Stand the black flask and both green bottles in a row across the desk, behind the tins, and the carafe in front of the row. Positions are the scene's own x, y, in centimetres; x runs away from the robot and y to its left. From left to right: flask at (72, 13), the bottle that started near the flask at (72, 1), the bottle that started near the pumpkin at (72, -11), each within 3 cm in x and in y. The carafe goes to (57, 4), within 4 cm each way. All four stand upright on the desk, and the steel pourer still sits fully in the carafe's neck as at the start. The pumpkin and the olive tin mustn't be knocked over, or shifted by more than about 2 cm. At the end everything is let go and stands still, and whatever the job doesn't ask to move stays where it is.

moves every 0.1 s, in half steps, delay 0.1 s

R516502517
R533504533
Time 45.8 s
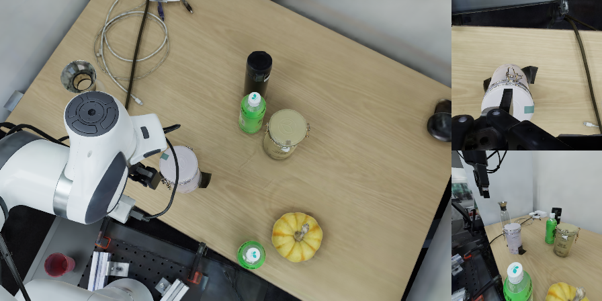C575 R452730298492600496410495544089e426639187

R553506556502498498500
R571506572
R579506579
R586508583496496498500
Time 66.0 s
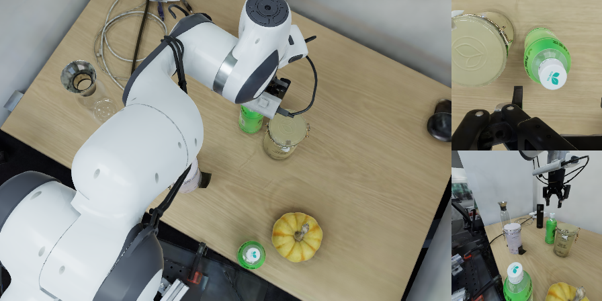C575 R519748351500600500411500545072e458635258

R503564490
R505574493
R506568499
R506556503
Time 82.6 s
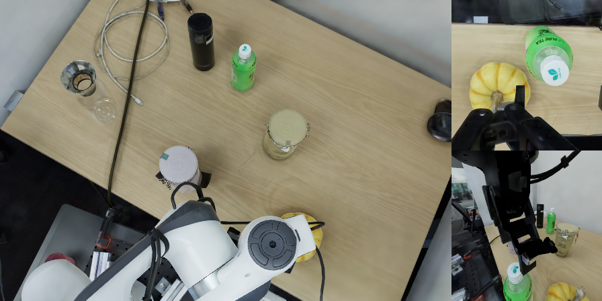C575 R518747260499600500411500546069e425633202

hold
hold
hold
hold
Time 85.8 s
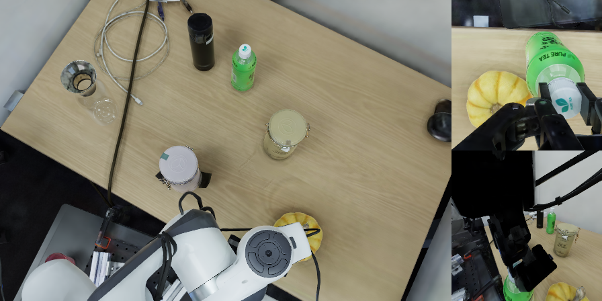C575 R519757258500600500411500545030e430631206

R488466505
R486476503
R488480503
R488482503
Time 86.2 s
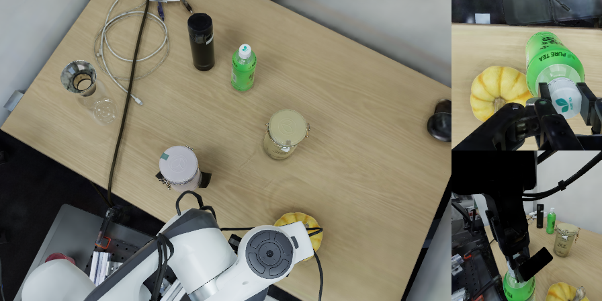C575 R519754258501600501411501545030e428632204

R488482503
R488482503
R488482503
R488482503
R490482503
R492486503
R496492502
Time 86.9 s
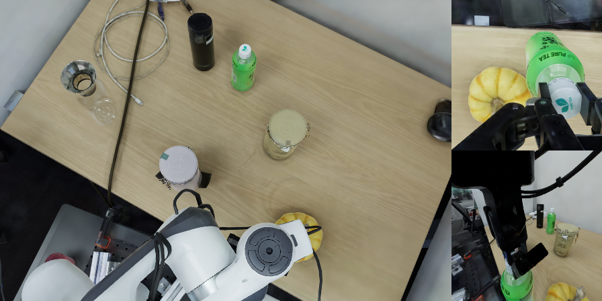C575 R518752258500600500410500544030e427632203

R496496502
hold
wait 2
R494500525
R492500549
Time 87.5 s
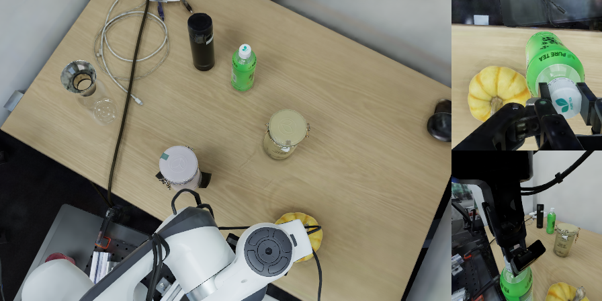C575 R518751259500600500410500544030e426633203

R491500575
R490502591
R492506597
R497510601
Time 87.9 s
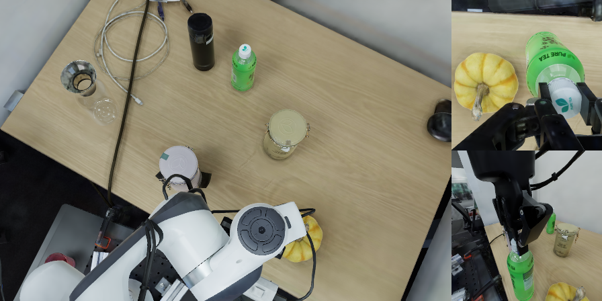C575 R515750268500600501410499544030e428632204

R501512602
R505514602
R507514604
R507516604
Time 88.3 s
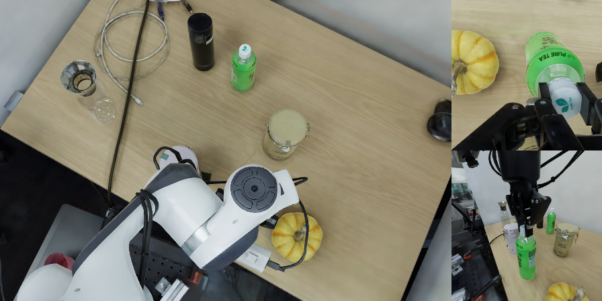C575 R512750282499600500410499544030e434630210

R507516604
R507516606
R507516608
R507514608
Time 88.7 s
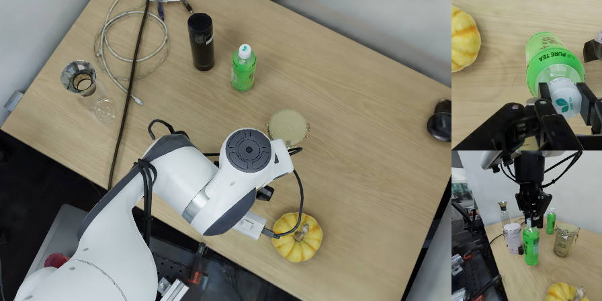C575 R510750296499600500410499544030e440628218

R505516608
R506516610
R505516608
R504516610
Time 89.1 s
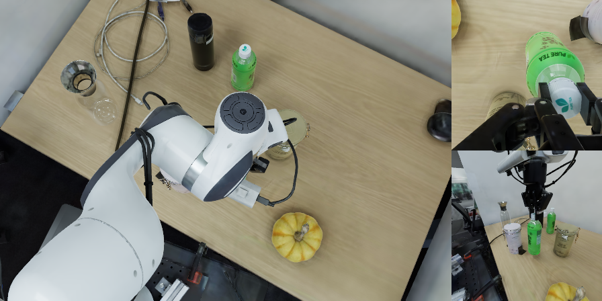C575 R508749310499600500410499544030e444627227

R504516610
R502518608
R503518608
R503518608
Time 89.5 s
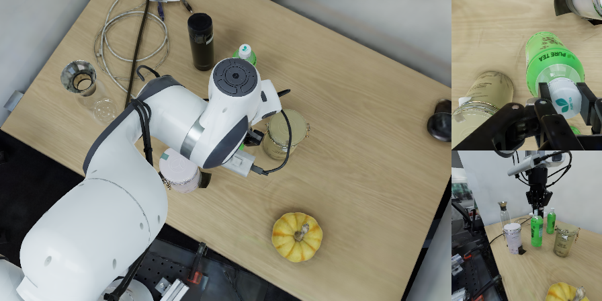C575 R505749325499600500410499544030e448628237

R517516607
R529516606
R551516600
R565516595
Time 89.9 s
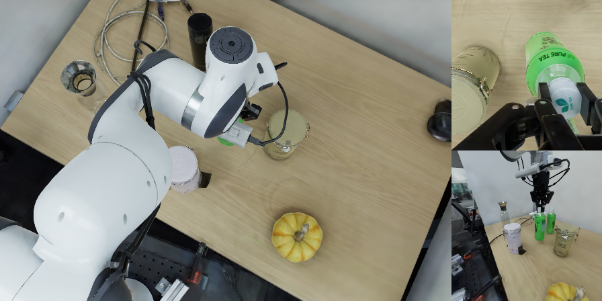C575 R505750339500600501410499543030e451630246

R572516588
R580516583
R589516576
R595516572
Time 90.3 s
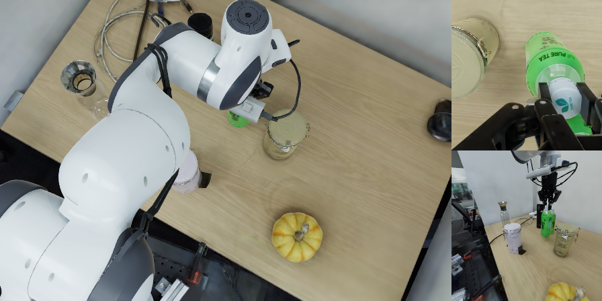C575 R513750352500600501411499545030e456634257

R600516569
R602516567
R602516565
R604516563
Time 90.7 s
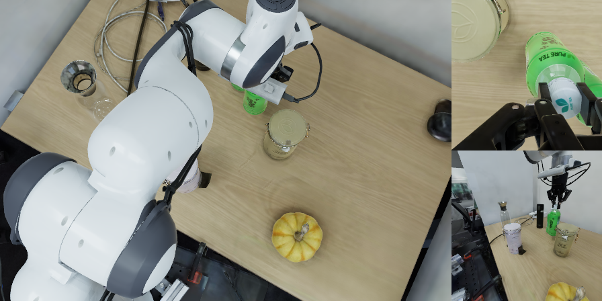C575 R524750361500600501411499545030e462640266

R602518559
R580518547
R570532538
R557542531
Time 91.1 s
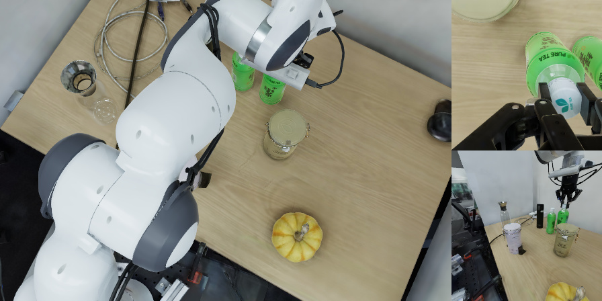C575 R534750368499600501411499546030e468647274

R550548526
R542540518
R533538511
R527534506
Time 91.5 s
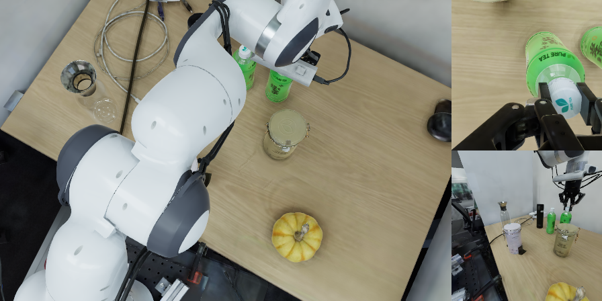C575 R539755371499600500411499545030e471652278

R524528504
R522526500
R520526498
R520522498
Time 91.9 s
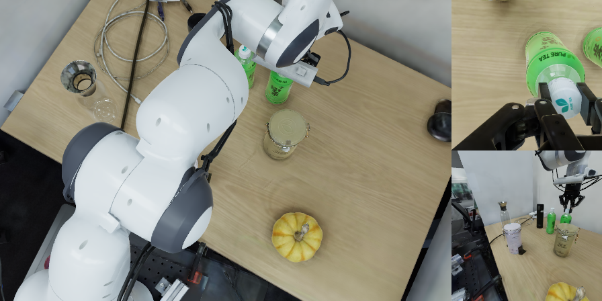C575 R539758371499600499411499545030e472653279

R518522494
R517524490
R515524487
R515522489
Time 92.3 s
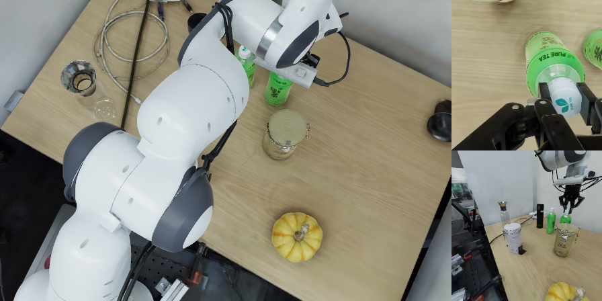C575 R539759370498600499411499545030e472654280

R517518492
R518514494
R518512496504500496490
R518512496504500496490
R518512496504500496490
R518512496504500496490
R518512496504500496490
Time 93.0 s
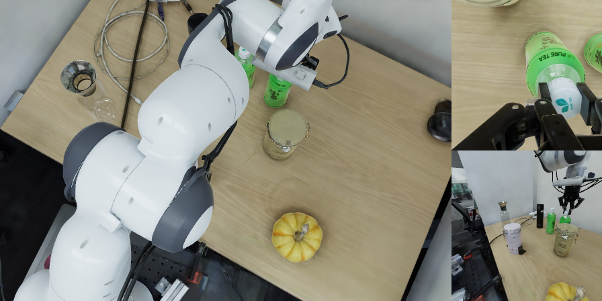C575 R539760370498600498411499545030e473654280

R516512495
R512512495
R508512495
R506512495
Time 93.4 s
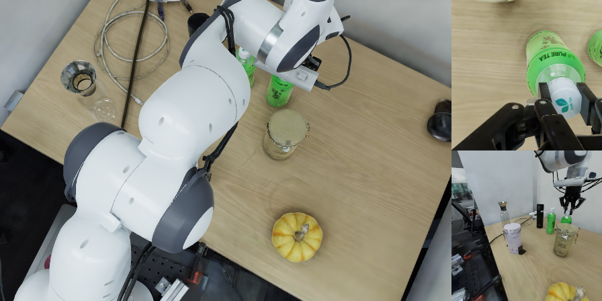C575 R540760370499600500411499546030e473654279

R506512495
R503512494
R503512494
R503512494
R504512496
R504512496
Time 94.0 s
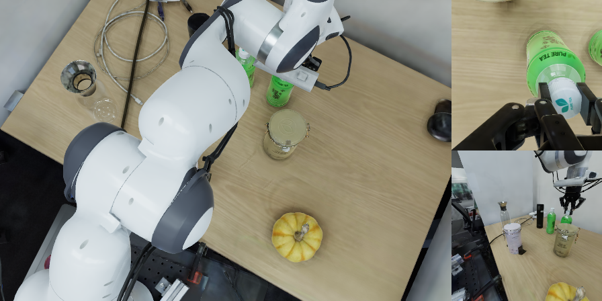C575 R540760370499600500411499546030e473654279

R504512496
R504512496
R504512496
R504512496498498498540
R504512496498498498540
R504512496498498498539
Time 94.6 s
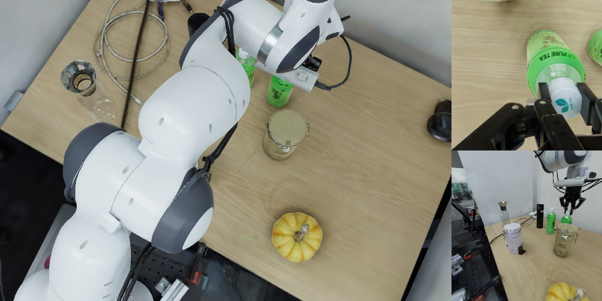C575 R540761370499600500411499545034e473654279

R502506498500500498530
R502498504500500498521
R502494504500500500512
R500492504
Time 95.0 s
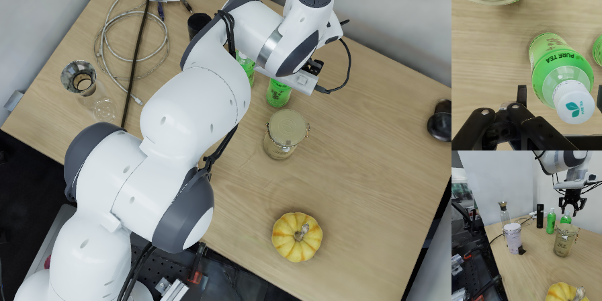C575 R541763369500600500411500545068e473654279

R500492504
R500492504
R500492504
R500492504
R500492504
R500492504
R500492504
R496470502
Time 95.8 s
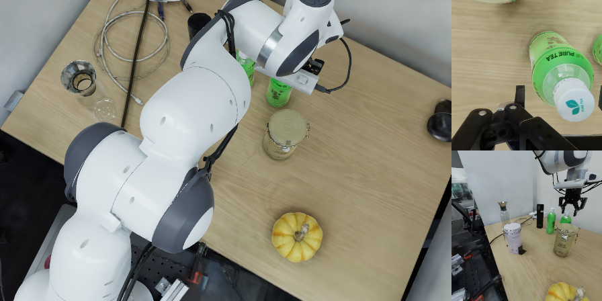C575 R541762369500600500411500545069e473654279

R494446503
R482416498496502502500
R469390491495504507500
R444392483491512513500
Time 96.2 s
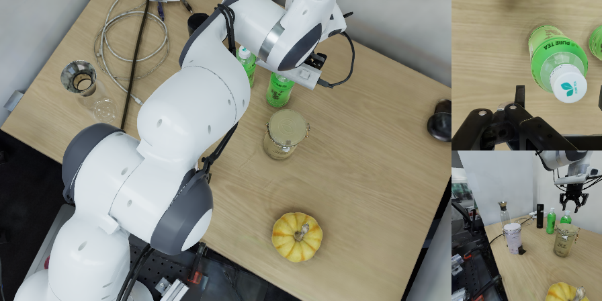C575 R541756371500600501411499545069e472652278

R424406479489520517500
R406438478486528523500
R394466479485532529500
R392488479485536531500
